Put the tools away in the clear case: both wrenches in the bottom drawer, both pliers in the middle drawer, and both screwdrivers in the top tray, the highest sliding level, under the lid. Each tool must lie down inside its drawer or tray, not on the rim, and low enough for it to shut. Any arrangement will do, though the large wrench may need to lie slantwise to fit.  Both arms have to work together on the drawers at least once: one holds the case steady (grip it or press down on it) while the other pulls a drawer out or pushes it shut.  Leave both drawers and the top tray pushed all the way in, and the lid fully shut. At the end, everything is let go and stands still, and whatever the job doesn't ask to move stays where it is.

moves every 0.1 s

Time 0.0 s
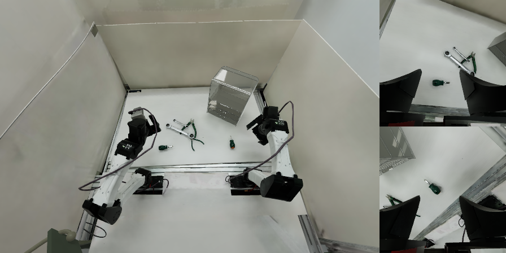C559 R587693354521589541558522422088 L436676363495545589596477517088

R503490510503496498490 L513506504499499496495
R506479520506493496490 L527511508499498492495
R509469530509489493493 L538516511498497489500
R507470529509490494500 L526513511500495491500
R508467530510489493490 L523509514502491489494
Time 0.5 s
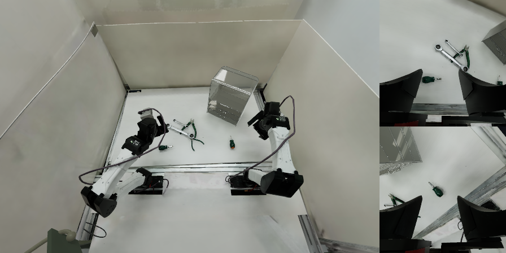C559 R588688360521586546565523427077 L448683364501552586595472515082

R509466530510488493490 L524506515503490488494
R511460535512487492493 L533505517504490486500
R510467529510489493500 L525504515504492488500
R509466529510488492490 L524505516504491488494
R509465531510487492490 L526507516503491487494
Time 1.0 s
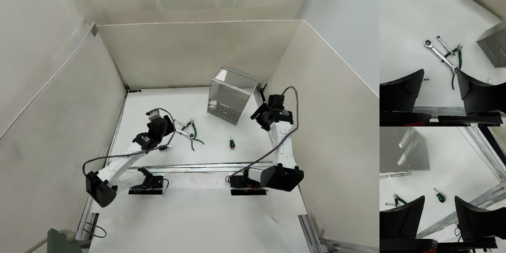C559 R591679369521581555574524437064 L459688368503553585590462521074

R511459536512486491493 L534505517504491485500
R509466530511489493500 L527503514503492488500
R508466529511488492490 L526503515503492488495
R508464530512488492490 L528501517504491486495
R510457536513486491492 L536503519504491485500
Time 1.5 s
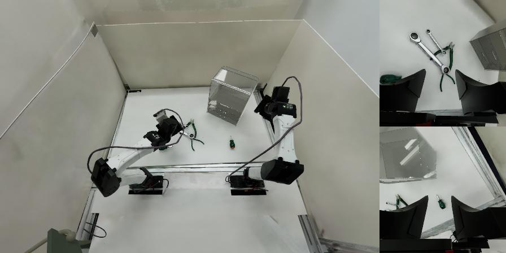C559 R593670379519574565582524449051 L471695371506555583584452526068

R509463530512489492500 L529500516504493488500
R508463530512488492490 L530496517505492487494
R508463530512487492490 L532491520506492485494
R510455536513486491493 L540493523506491483495
R508463530512488492500 L533491519506493486500
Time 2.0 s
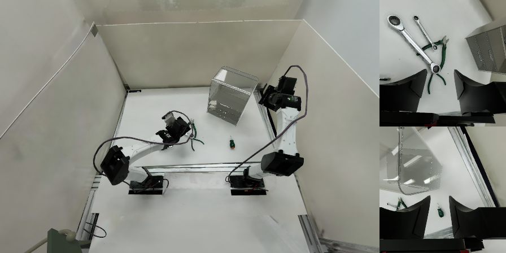C559 R597660389516566574589522461041 L483703374508557581577445531062

R506464530512488492490 L533489520506493485494
R505464529512487492490 L535488521506492484494
R507455535514486491492 L543491523506492483500
R507462528512488492500 L534491519505493486500
R503466527512488492490 L534492518505493486495
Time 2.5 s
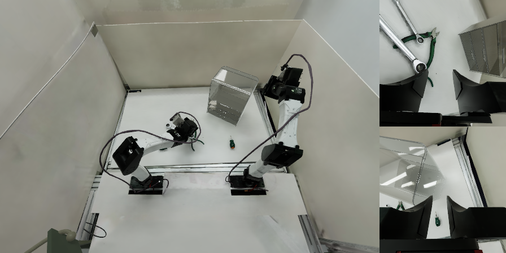C559 R599651399510558581595519474030 L496708377512557581569436534055

R499467527512487491490 L535490520505492484495
R498461533514485490493 L543492524505492483500
R499466528513488492500 L534492519505493486500
R493470528513487492490 L534493518504493486494
R488472528512487491490 L535491519504493485494
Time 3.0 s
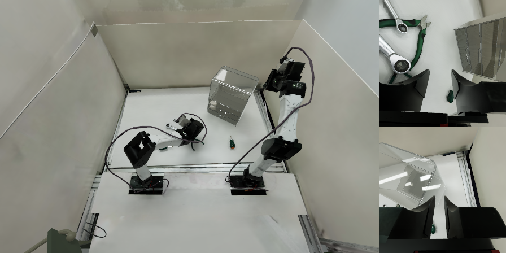C559 R599646408504551586598515486016 L508712381516557581559429538048

R484467534515485490493 L544493523504493483495
R487469528514488492500 L534493518504494487500
R480474529513487492493 L534495517504494487494
R477474529514487491493 L536494517504493486495
R471471535516485490500 L544495521504493483500
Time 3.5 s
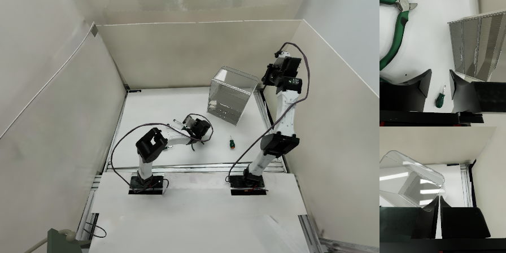C559 R594642417497543590600509499003 L521717385519555581547422541041

R476474528514487492500 L534494517504494486500
R483479530513490493496 L533496517503494487494
R489484532512492494500 L535494518503494486494
R489486537511493494500 L545495522503493484500
R489486530510494495500 L533495517503494487500
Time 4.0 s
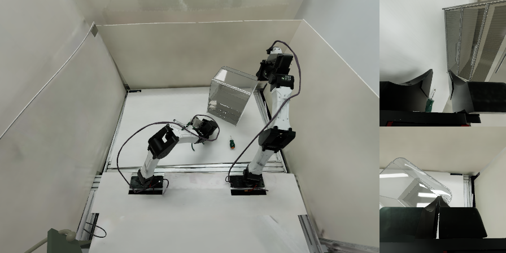C559 R589642428491538592600504509000 L535722390523553582535417544035

R491485519509495496500 L527495518504495489500
R494482508508496497500 L521492522506496491500
R495477503509497497500 L523488527507496491500
R495478502508497497500 L518488525507496492500
R495479502507497497500 L512488524507496493500
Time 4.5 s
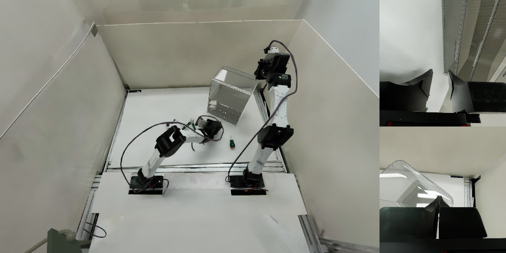C559 R589643431490537592599503510000 L543725393526550583529414543035

R495480501507497498500 L508487523507496494500
R495480501507497498500 L507486524507496495500
R495480501507497498500 L506486524506496495500
R495480501507497498500 L505486523506497496500
R495480501507497498500 L505487522506497497500
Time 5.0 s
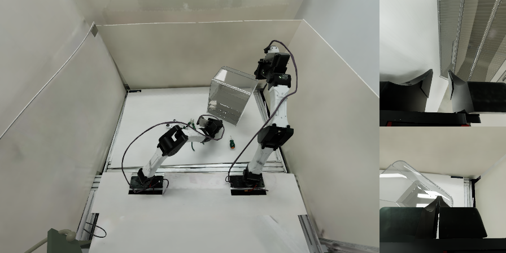C559 R588643432490536593599502510000 L546726397527547584525412541035

R495481501506497498500 L505488521506497497500
R496483501506498498500 L504489519506497498500
R497488500504498498500 L503488516505498498500
R498496500 L501487514505498499500
R498498499 L500486514505498499500
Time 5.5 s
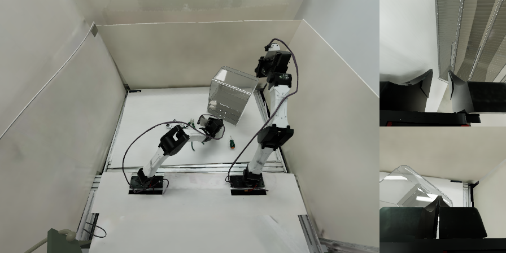C559 R588639432488532594599500512000 L547726399527545585524411540035

R498498499 L500486513505498499500
R499498499 L500486513505498499500
R499498499 L499487512504498499500
R498498499 L499488512504498499500
R499498499 L499488512504498499500
R499498499 L499488512504498499500
R499498499 L499488512504498499500
R499498499 L499488512504498499500
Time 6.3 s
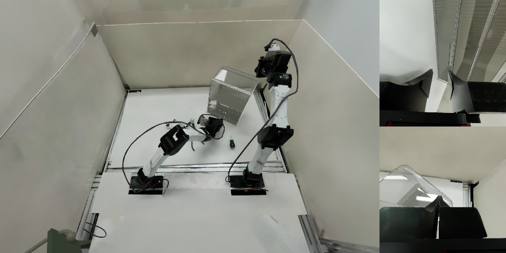C559 R588639432488532594599500513000 L547725400528544585523411539035

R499498499 L499489511504498499500
R499498499 L500492508503498500500
R499498499 L500496503
R499498499
R499498499
